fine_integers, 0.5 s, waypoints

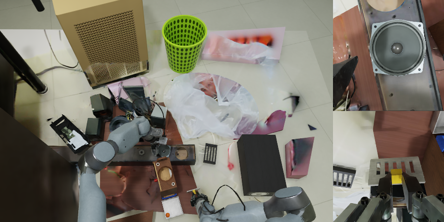R 320 -144 138, 54 16 -83, -28 96 0, 14. L 569 46 155, -6 -34 -94, -99 17 0, 101. Camera 74 -16 1528, 48 3 -88, 2 -100 -2
31956,-14440,13762,-3655,25223,1098,1377,56863,4558,15532,18424,-21790,3250,10065

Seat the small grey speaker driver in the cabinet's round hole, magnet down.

30334,-8328,13414,-3670,25266,1242,0,56757,3748,12712,18439,-21836,3254,9783
